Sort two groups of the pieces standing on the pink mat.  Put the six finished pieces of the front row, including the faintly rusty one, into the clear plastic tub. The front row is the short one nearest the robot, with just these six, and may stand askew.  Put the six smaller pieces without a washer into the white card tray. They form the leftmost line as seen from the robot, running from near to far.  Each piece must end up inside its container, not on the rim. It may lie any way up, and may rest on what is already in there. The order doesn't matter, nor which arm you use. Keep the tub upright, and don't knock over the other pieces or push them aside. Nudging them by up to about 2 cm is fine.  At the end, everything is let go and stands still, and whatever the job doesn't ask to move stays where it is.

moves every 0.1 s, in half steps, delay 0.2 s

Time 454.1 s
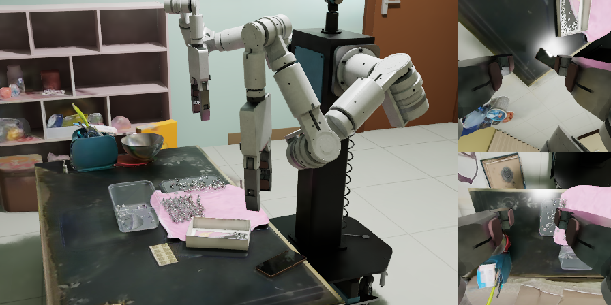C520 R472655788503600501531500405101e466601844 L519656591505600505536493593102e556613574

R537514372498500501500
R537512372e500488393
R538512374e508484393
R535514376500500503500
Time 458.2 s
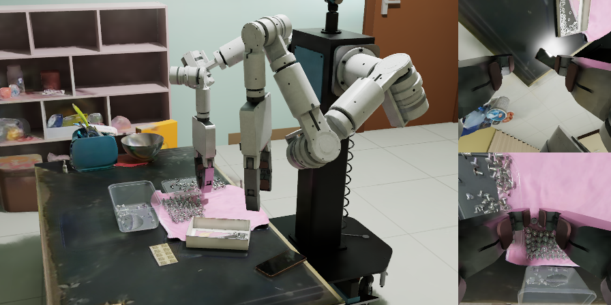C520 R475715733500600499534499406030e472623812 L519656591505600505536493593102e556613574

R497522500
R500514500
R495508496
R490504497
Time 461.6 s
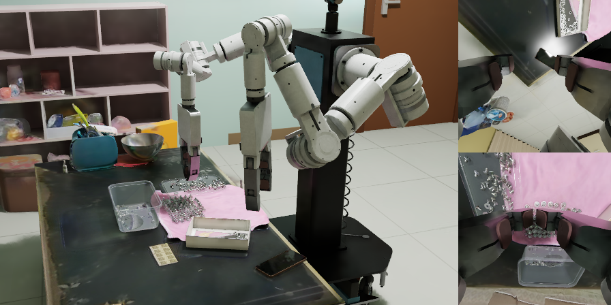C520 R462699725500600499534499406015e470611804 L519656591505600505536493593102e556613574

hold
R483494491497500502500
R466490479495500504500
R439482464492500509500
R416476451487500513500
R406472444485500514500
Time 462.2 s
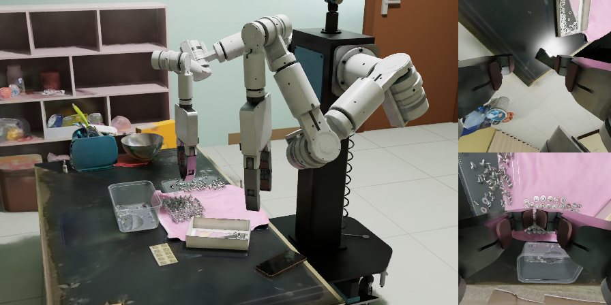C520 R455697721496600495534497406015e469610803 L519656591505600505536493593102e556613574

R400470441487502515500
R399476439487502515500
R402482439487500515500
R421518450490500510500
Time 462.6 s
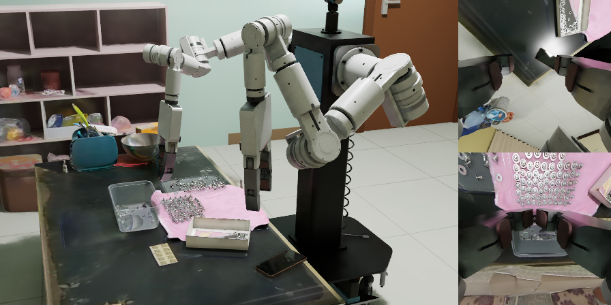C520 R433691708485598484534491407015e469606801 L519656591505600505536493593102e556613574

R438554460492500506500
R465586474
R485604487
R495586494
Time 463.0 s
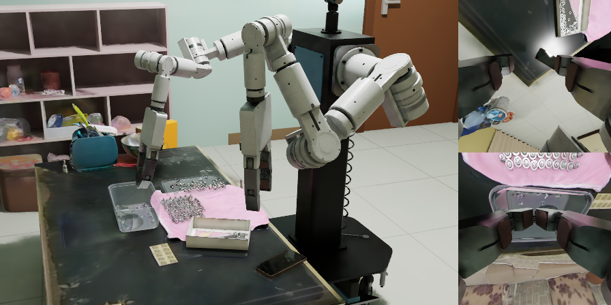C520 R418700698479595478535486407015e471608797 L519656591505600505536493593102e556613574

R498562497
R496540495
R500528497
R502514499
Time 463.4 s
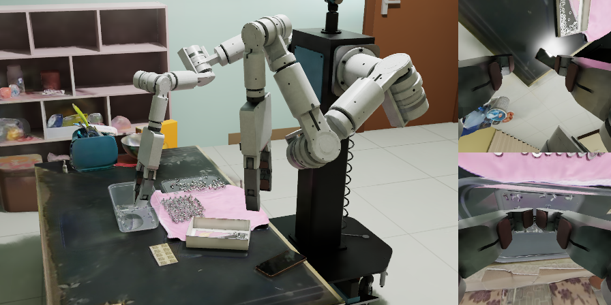C520 R416715697479595479535487407015e473614795 L519656591505600505536493593102e556613574

hold
hold
hold
R500500500500500500519
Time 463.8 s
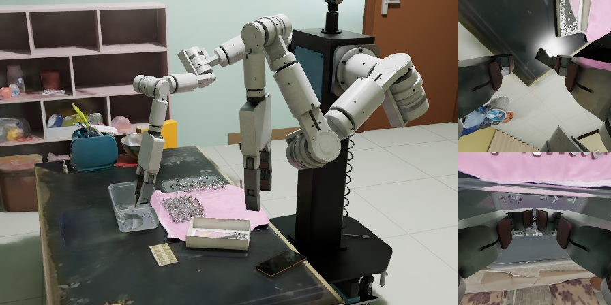C520 R417717697479595479535487407015e474615795 L519656591505600505536493593102e556613574

R500498500500500500519
R500496500500500500505
R500496500
R501476502
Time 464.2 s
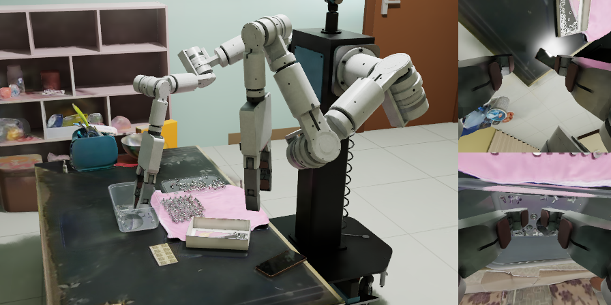C520 R417717697479595479535487407035e474615795 L519656591505600505536493593102e556613574

R505454504
R509416508
R513388513
R528394523503494500540
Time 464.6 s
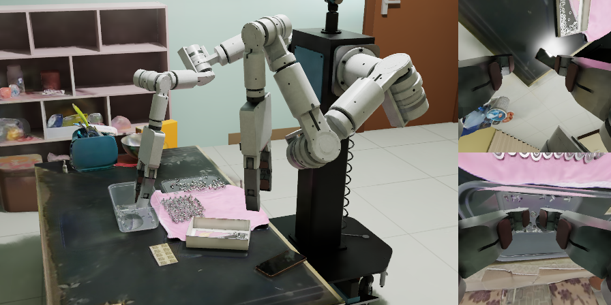C520 R419707698479596479535487407031e472611796 L519656591505600505536493593102e556613574

R547410534506488498540
R571454549509480495540
R590492560512474493530
R597514566514472492509
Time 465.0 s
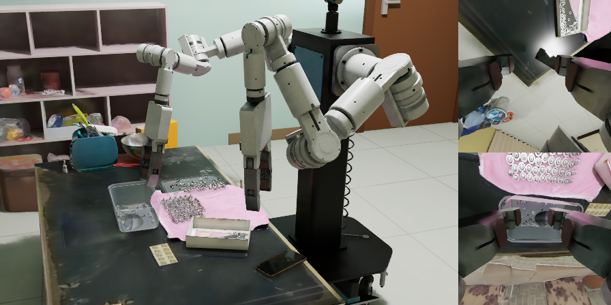C520 R429688705483597481543490410091e469605801 L519656591505600505536493593102e556613574

R599518565514470492500
R599520565514470492500
R599520562514472492500
R596520562514474492500
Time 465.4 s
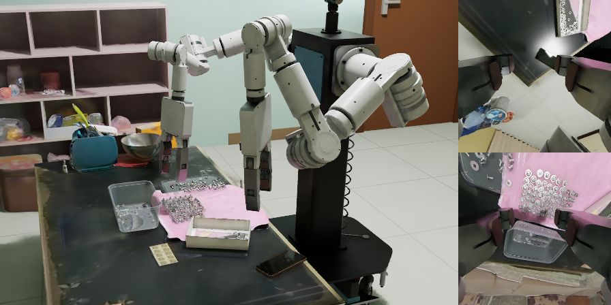C520 R451692719493599489562496422101e467607808 L519656591505600505536493593102e556613574

R595518560514474492500e497500515
R568528541511480494500e499502511
R537538525506486498500
R515548506502494499500
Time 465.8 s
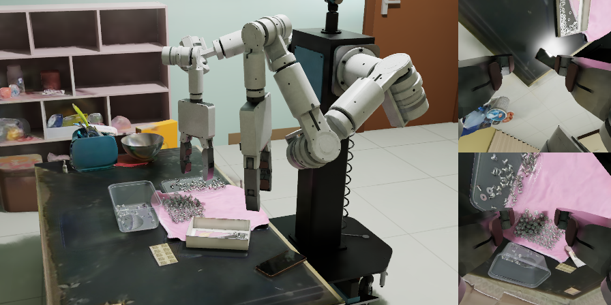C520 R471696731500600498575499434101e468609811 L519656591505600505536493593102e556613574

R499556496
R498544494
R499528496
R499512498e499494498
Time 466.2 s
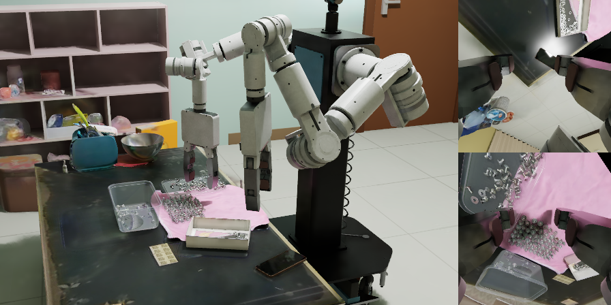C520 R472707732501600499577499436101e468613812 L519656591505600505536493593102e556613574

Re497490500
hold
hold
hold
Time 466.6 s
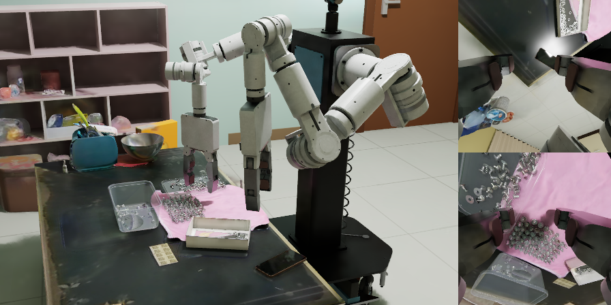C520 R472709731500600499577499437101e469613812 L519656591505600505536493593102e556613574

R502506499500502500460
R502512496500504500460
R501518494502502499464
R498522497502500499470
R498526497
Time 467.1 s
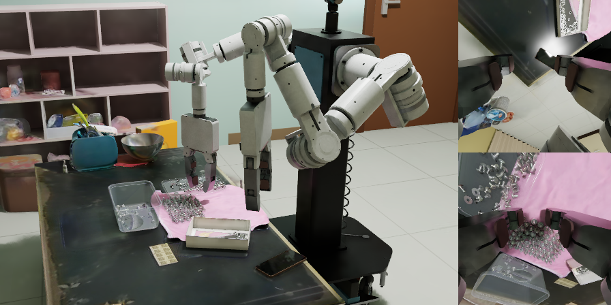C520 R471711730501600499576499435027e469614812 L519656591505600505536493593102e556613574

R498528497
R498528494e498496501
R498530494e497494500
R497522500
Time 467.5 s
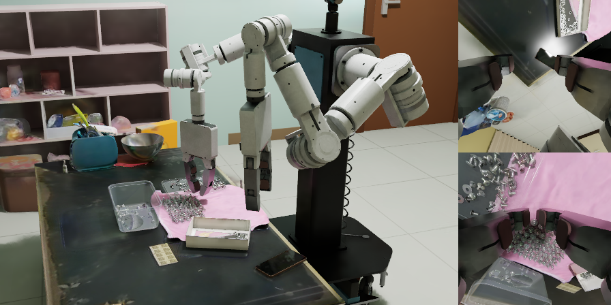C520 R471717730501600499576499435031e470616811 L519656591505600505536493593102e556613574

R497514500
R495508494
R493502491
R494500489
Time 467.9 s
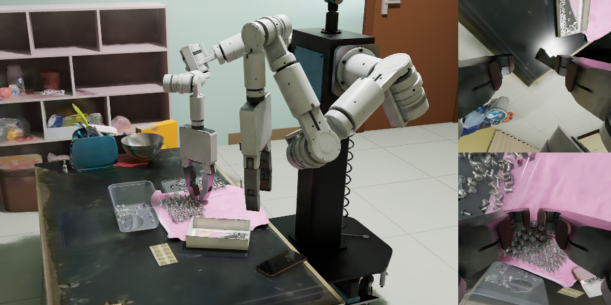C520 R470720729501600500576499435030e470615810 L519656591505600505536493593102e556613574

R495500491e495484494
R496500495e496484498
hold
hold
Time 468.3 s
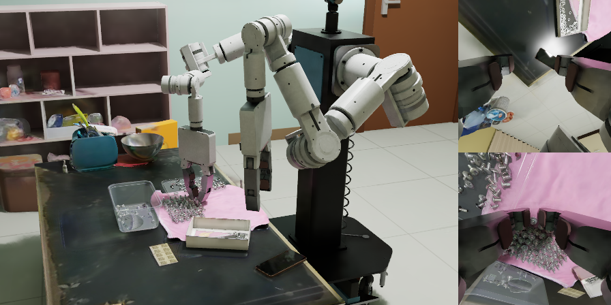C520 R469720727501600500576499435030e469614809 L519656591505600505536493593102e556613574

hold
R499500498500500500491
R499500498500500500491
R499500498500500500496
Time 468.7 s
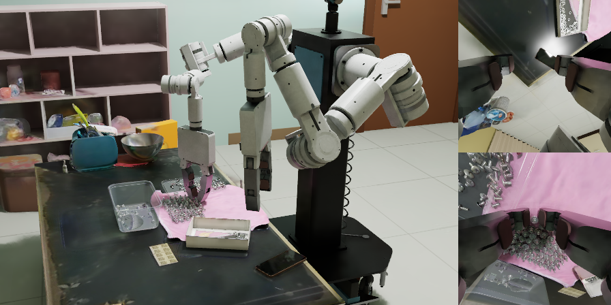C520 R468720727501600500576499435023e469613809 L519656591505600505536493593102e556613574

hold
hold
hold
hold
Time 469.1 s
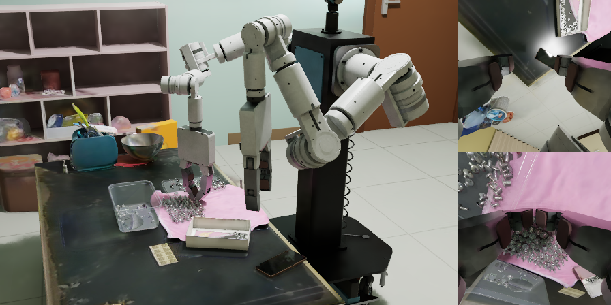C520 R468720727501600500576499435014e469613808 L519656591505600505536493593102e556613574

hold
R504496505
R509492508
R509472508
R503450508e489462509
R470422481e489442483
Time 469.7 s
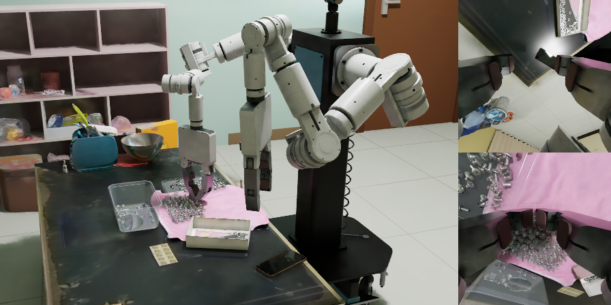C520 R470718728501600500576499435014e469611808 L519656591505600505536493593102e556613574

R440400458
R447428458
R461462470
R482484486
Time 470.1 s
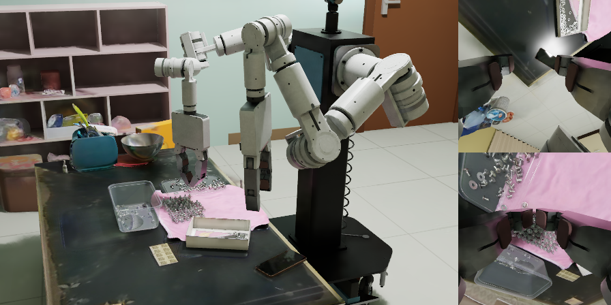C520 R461701722501600499576499435015e468602804 L519656591505600505536493593102e556613574

R496496495
hold
hold
hold
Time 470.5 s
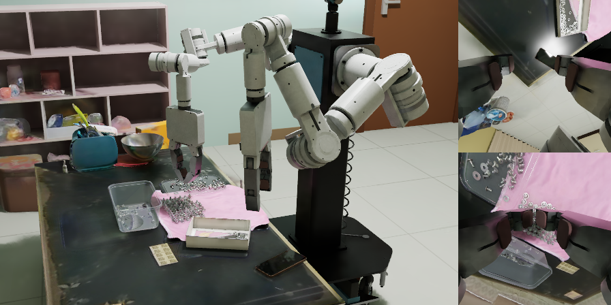C520 R459699720501600499576499435015e468599801 L519656591505600505536493593102e556613574

R487496490497504502500
R471492479494510505500
R448486462488520507500
R431480447483528508500
R422476442482532509500
R418476440483534511500
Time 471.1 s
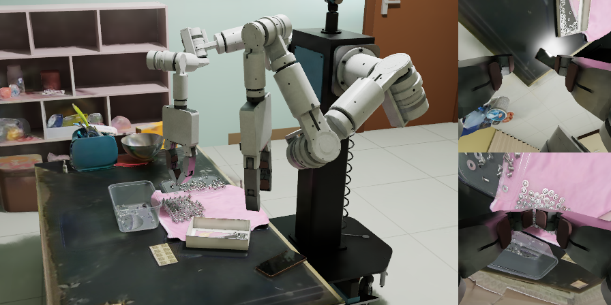C520 R449696712496600491566496425015e468598801 L519656591505600505536493593102e556613574

R416480438483534511500
R418482437480532510500
R429510444483528508500
R439540451488522507500
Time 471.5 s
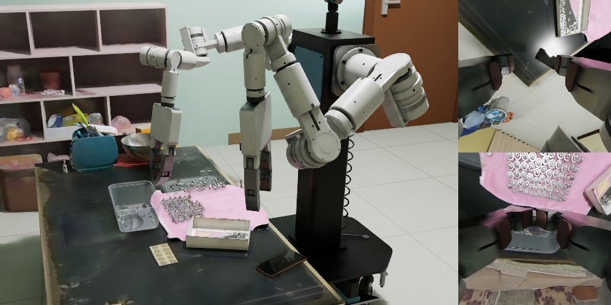C520 R430692699483597480545489411015e469598798 L519656591505600505536493593102e556613574

R463572465494512505500
R480594480498506501500
R491582492
R498558494
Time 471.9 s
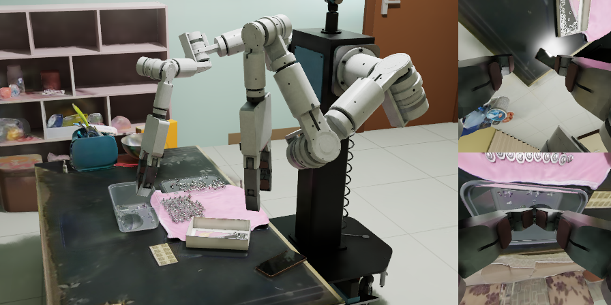C520 R419705691477594476535485407015e471603795 L519656591505600505536493593102e556613574

R499538496
R500528497
R499514498
hold
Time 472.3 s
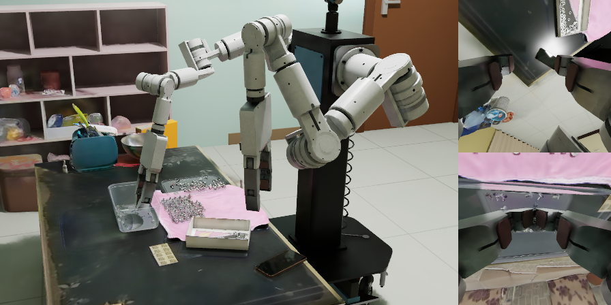C520 R419714690477594476534485407015e473608792 L519656591505600505536493593102e556613574

hold
hold
R500500500500500500519
R500498500500500500519
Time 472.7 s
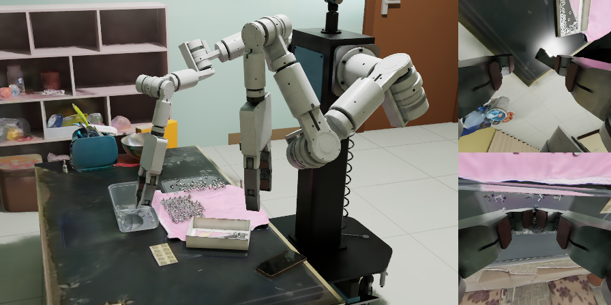C520 R419715690477595476534485407014e473608792 L519656591505600505536493593102e556613574

R500496500500500500505
R500496500
R504472502
R506450505
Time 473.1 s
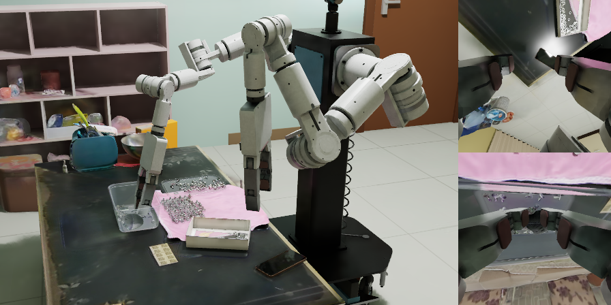C520 R419715690477594476534485407034e473607792 L519656591505600505536493593102e556613574

R509414508497504500500
R512386516499508498500
R515402519498532497540
R522430518494556495540
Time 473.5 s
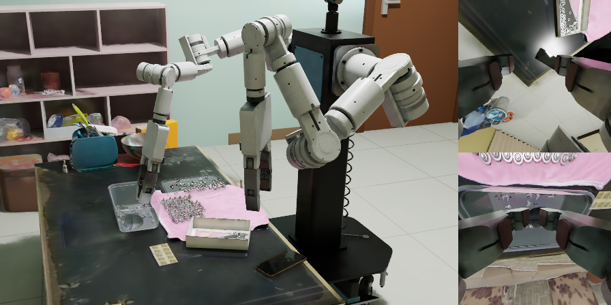C520 R422698692478595477532485406031e471602794 L519656591505600505536493593102e556613574

R528468519493570491540
R526494518491580489530
R531502517491582489509
R534504517493584488500
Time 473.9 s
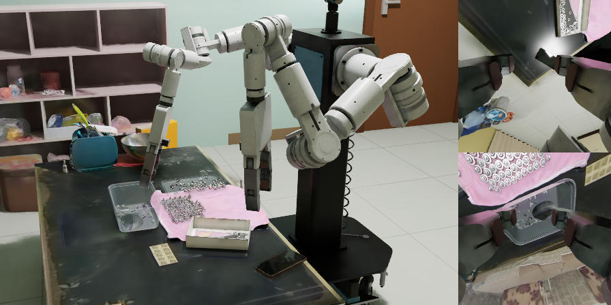C520 R427689697474595485477479405101e471596792 L519656591505600505536493593102e556613574

R531504517493584488500
R532504515491584489500e520512464
R531504517491584489500e518512468
R532506515490584487500
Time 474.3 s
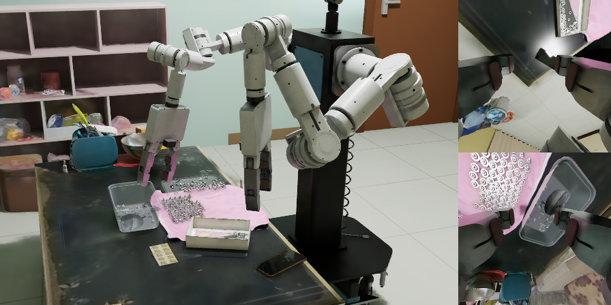C520 R433690702476597496421478442101e474597785 L519656591505600505536493593102e556613574

R531504517490584487500
R532504518492584486500
R530504519492584486500
R529504518491586489500
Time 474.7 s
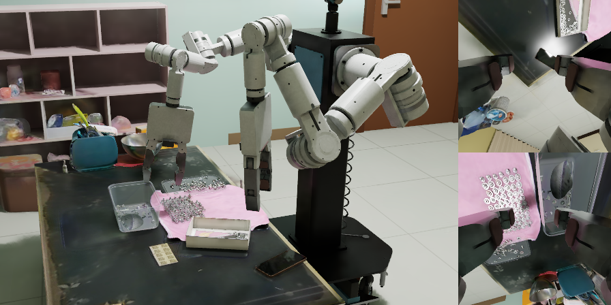C520 R440691706486599502401486506101e476599781 L519656591505600505536493593102e556613574

R529506518491586489500
R529506521492584486500
R529506521493584491500
R529506521496586495500
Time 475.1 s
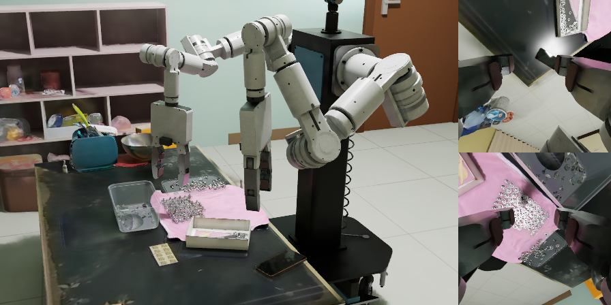C520 R447692710497600502426497568101e476603783 L519656591505600505536493593102e556613574

R527506522498586497500
R529506521499584498500
R529506521500584500500
R530506519500586500500
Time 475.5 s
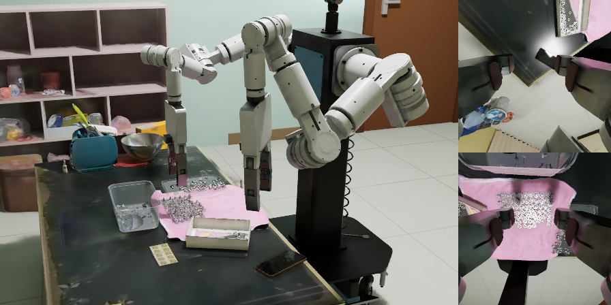C520 R453693714500600500486500599101e476611787 L519656591505600505536493593102e556613574

R530506519500586500500
R530506519500584500500
R532506518500584500500e526556495
R532506518500586500500e531556491
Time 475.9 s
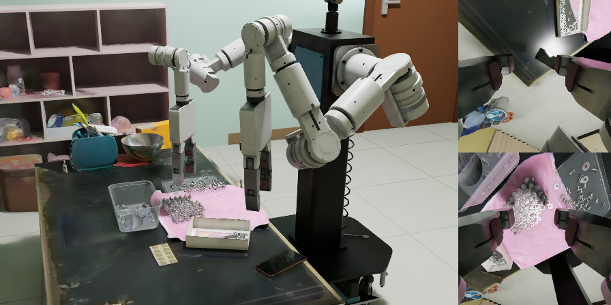C520 R459694719500600501552499586101e479621789 L519656591505600505536493593102e556613574

R532506515497586500500
R532506518497586500500
R532506518499586498500
R532506518500584500500
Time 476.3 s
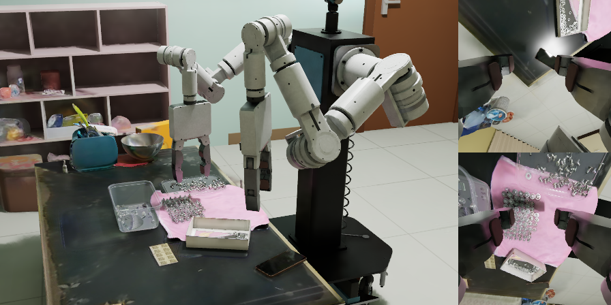C520 R465695724500600500595500533101e485631787 L519656591505600505536493593102e556613574

R532506518500584500500
R531506517499582498500
R523516510499562498500e564546465
R517526502500542500500e570544463
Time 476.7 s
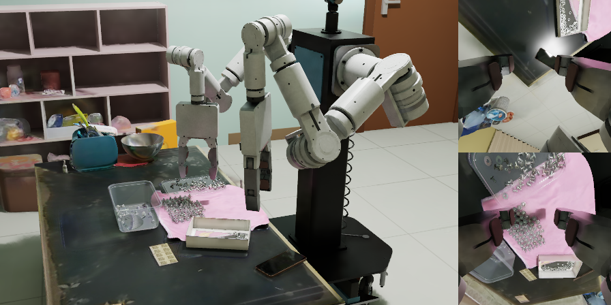C520 R471696728500600500594500467101e493640784 L519656591505600505536493593102e556613574

R515546491499522498500
R501560489
R498546494e540524489
R500530497e541518481
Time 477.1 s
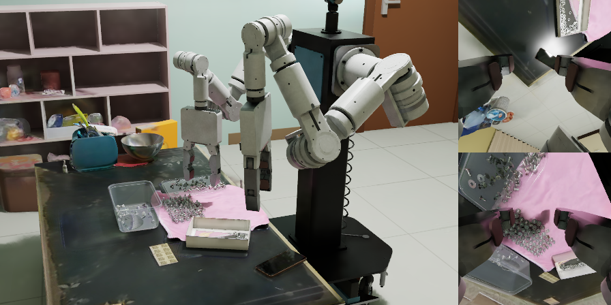C520 R473704727500600499586499450101e503647780 L519656591505600505536493593102e556613574

R507516492
R503504498
hold
hold
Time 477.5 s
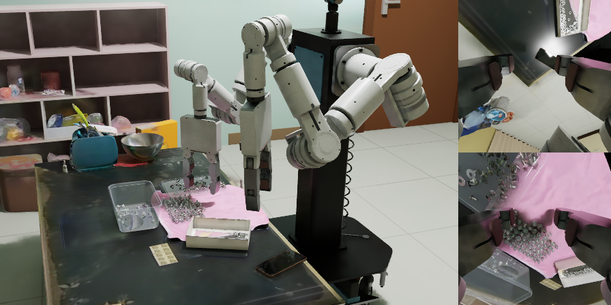C520 R473709727501600500586499449101e508650779 L519656591505600505536493593102e556613574

hold
R499506498500496500460
R496510498500492500460
R496518498500496500465
R498522497500500500470e519508492
R499526496e524510489
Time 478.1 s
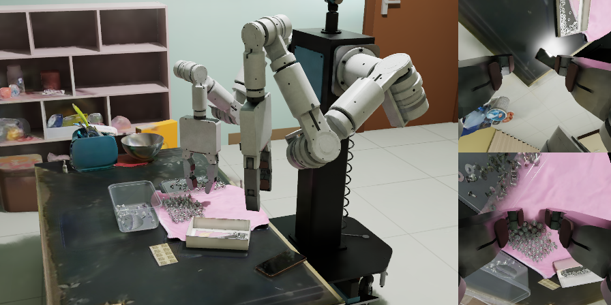C520 R472710726500600499588499452026e509651779 L519656591505600505536493593102e556613574

R502526493
R501528494
R498530494
R499524496
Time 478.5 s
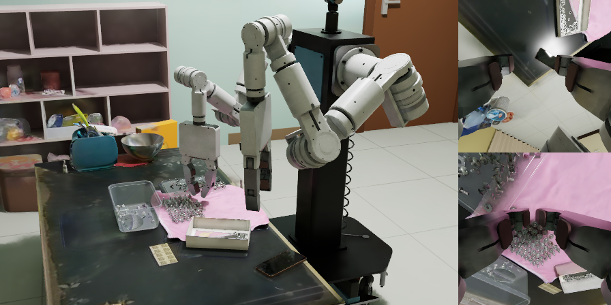C520 R471716725500600499588499452031e512653778 L519656591505600505536493593102e556613574

R500516500
R499508496
R495502491e506494485
R494500489e505492484
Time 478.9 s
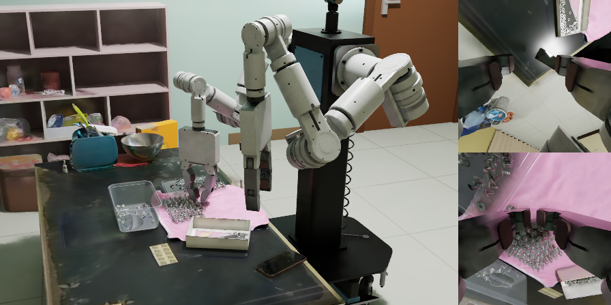C520 R471720724501600499588499452027e513654778 L519656591505600505536493593102e556613574

R496500485
R496500488
R500500500
R500500500
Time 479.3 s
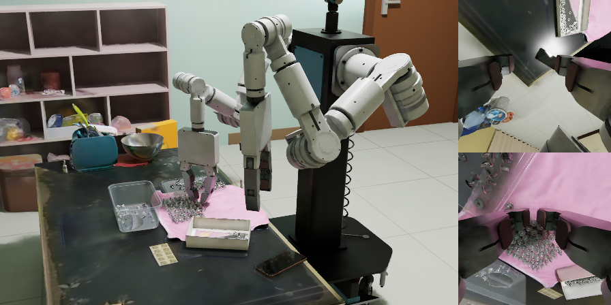C520 R470720722501600499588499452031e514653777 L519656591505600505536493593102e556613574

R495502496
hold
hold
hold
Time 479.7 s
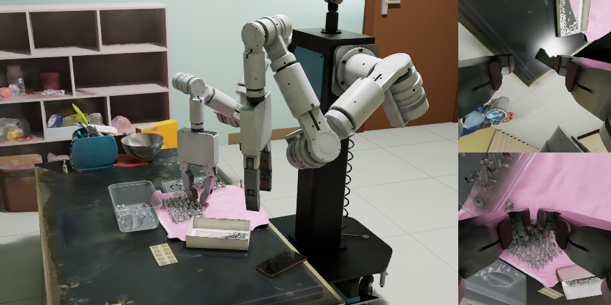C520 R470720722501600499588499452030e514652776 L519656591505600505536493593102e556613574

R499500496
R497500492
R498500494
hold
R499500498500500500492
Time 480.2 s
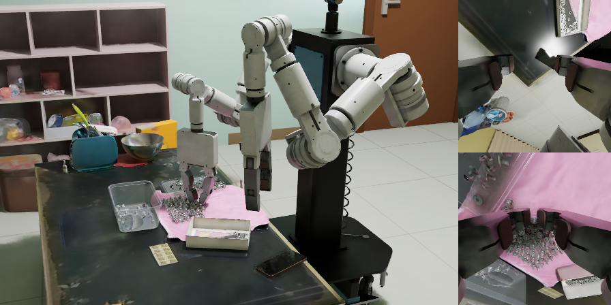C520 R470720721501600499588499453028e513652776 L519656591505600505536493593102e556613574

R499500498500500500493
R499500498500500500496
R500500500500500500494
hold
